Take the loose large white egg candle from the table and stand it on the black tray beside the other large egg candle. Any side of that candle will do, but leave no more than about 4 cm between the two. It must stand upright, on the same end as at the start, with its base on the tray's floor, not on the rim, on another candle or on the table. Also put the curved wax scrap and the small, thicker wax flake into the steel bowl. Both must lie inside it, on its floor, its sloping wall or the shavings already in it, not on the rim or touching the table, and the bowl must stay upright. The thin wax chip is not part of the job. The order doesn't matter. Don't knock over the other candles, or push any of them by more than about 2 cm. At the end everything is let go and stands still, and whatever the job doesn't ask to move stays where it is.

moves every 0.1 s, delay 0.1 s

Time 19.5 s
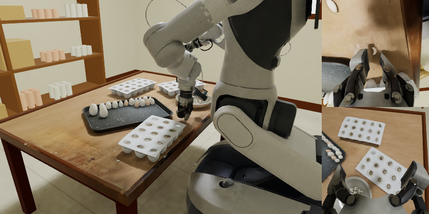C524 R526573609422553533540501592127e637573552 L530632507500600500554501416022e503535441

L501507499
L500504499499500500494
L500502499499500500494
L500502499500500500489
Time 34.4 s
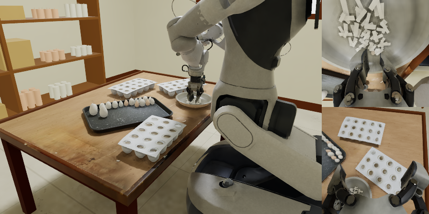C524 R526573609422553533540501592127e637573552 L547629555500600500589500454023e520531489

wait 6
L499488498
L498475497
L494477486500504499500
L490486474501508499500
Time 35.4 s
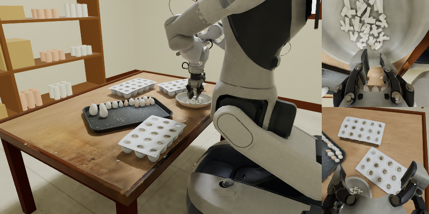C524 R526573609422553533540501592127e637573552 L547623553500600500588500452023e515529486

L487492467500508500500
L489495467500509500500
L489498467500510500500
L488500464500509500500
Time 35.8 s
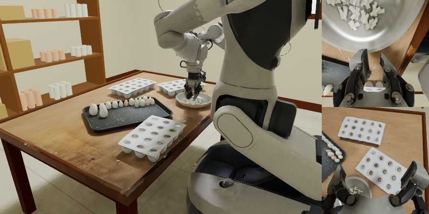C524 R526573609422553533540501592127e637573552 L541621539500600500581500442023e506526477

L492499477500506500500
L493500477499506500500
L491500472500508500500
L487501464500509500500
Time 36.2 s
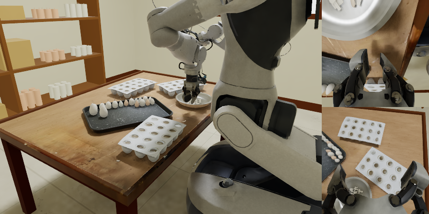C524 R526573609422553533540501592127e637573552 L538621529499600500575501434023e501523469

L492500476500506499500
L493501477499506499500
L492501475500507500500
L490501473499506500500
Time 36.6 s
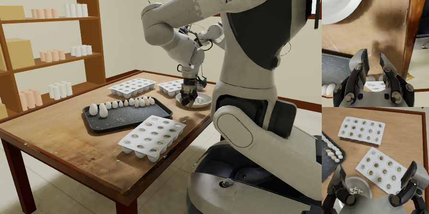C524 R526573609422553533540501592127e637573552 L534622518500600500569501427023e497520461

L493500479499505500500
L495500485500504500500
L497501487500503500500e498500487
L497500489500503500500
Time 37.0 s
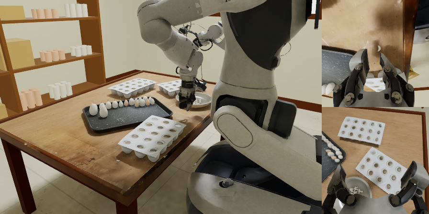C524 R526573609422553533540501592127e637573552 L531622511499600500564501424023e495518455

L498500491
L498500493500502499500
L498500493
L498500493500502500500
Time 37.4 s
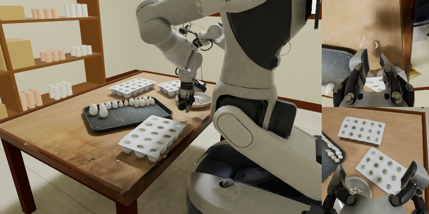C524 R526573609422553533540501592127e637573552 L531623508500600500563500422023e494518451

L498500493
L498500494500502500500
L499499497
hold
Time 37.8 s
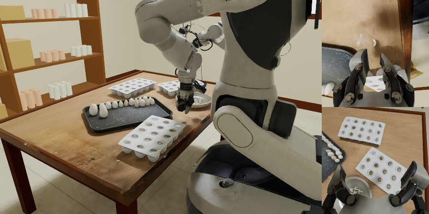C524 R526573609422553533540501592127e637573552 L530623506499600500561500421023e494517450

hold
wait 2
L500509500
L501517501
L502514500
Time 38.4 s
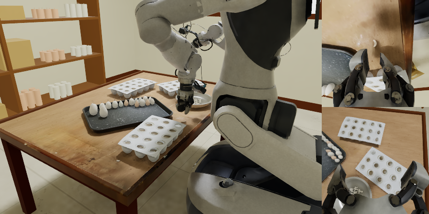C524 R526573609422553533540501592127e637573552 L530626506499600500561501420023e494518450

L501512500
L500512500
L500512499
L500509500
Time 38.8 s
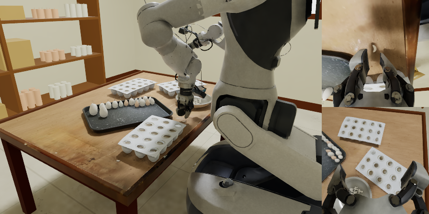C524 R526573609422553533540501592127e637573552 L530630506500600500561500420023e495521452

L500506500
L501506500
L501507500
L500508500
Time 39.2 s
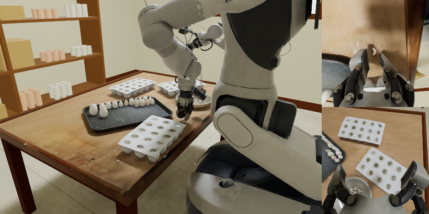C524 R526573609422553533540501592127e637573552 L530632506500600500561500420023e496522452

L500507500
L500504500
L501503500
L501503500
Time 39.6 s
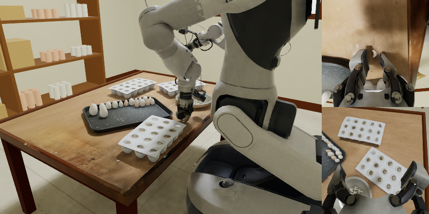C524 R526573609422553533540501592127e637573552 L530634507499600500560500420024e496523453

L501502499
L501503499
L500503499
L501502499
L501502499
L501503499
L501503499
L500502499
L500502499
L501503499
L501503499500500500494
L501502499500500500494
L500502499500500500488
L500502499500499500489
L499502499500499500491
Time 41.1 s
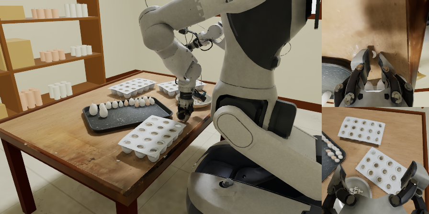C524 R526573609422553533540501592127e637573552 L530634507500600500560500420011e496523453

L499502500500500500494
L499502500500500500495
L499502500500500500495
L498502500500499500495
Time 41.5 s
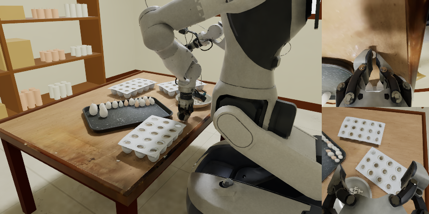C524 R526573609422553533540501592127e637573552 L531634507500600500560500420006e496522453

L498502500500499501495
L499489502500499501504
L500477505
L503467520
L505464533
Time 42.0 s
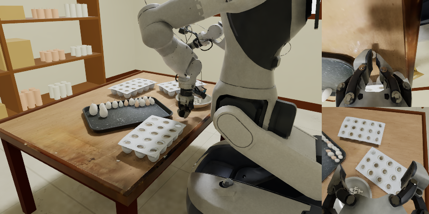C524 R526573609422553533540501592127e637573552 L531627508500600499562499421006e496521455

L507477540
L507492540
L506500538e513513526
L504500525e509511515
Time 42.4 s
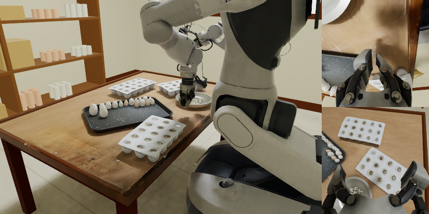C524 R526573609422553533540501592127e637573552 L533621524499600500561500420006e497520463

L505500525
L505501531
L507500539
L504500525
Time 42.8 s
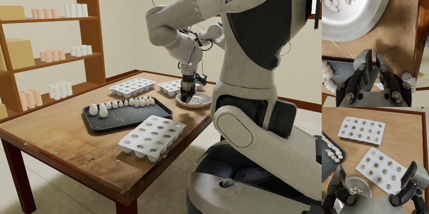C524 R526573609422553533540501592127e637573552 L536621536500600500561500421006e502523472

L504500524
L505501530
L508500538
L505500525
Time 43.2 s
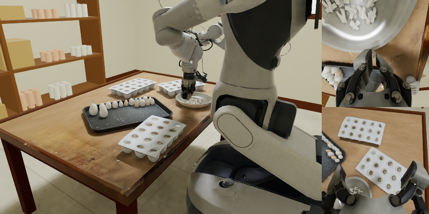C524 R526573609422553533540501592127e637573552 L538621547499600500561500420006e508524481

L504503522e516508514
L504506523e519510515
L506505523
L504504519
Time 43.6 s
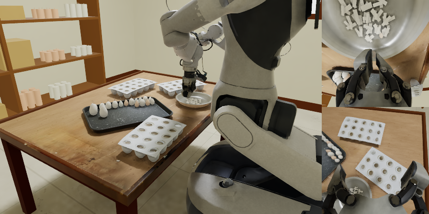C524 R526573609422553533540501592127e637573552 L539622556499600500561500421006e515526487

L502503513
L501506507
L501509503
L501510501
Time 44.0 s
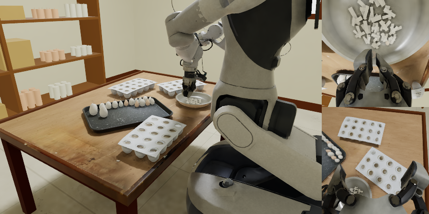C524 R526573609422553533540501592127e637573552 L540625560499600500561501421006e519527491

L501509501
L501508501
L501507501
L501507500e507509499
